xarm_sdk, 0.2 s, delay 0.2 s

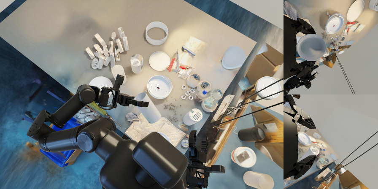R 322 -134 295, 89 43 -15, 21 -68 -70, 105. L 281 202 267, 53 -70 -48, -11 -61 78, 89. Camera 60 57 1280, 23 18 -96, 60 -80 0
right.set_servo_cartesian([321.6, -133.5, 294.5, -102.0, -44.4, -55.8])
right.set_gripper_position(850)
left.set_servo_cartesian([280.9, 201.8, 267.3, 121.4, -23.7, 23.1])
left.set_gripper_position(722)

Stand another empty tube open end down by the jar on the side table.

right.set_servo_cartesian([302.2, -142.6, 313.8, -96.1, -36.9, -62.0])
right.set_gripper_position(848)
left.set_servo_cartesian([301.0, 141.1, 280.1, 107.0, -11.7, 30.4])
left.set_gripper_position(562)
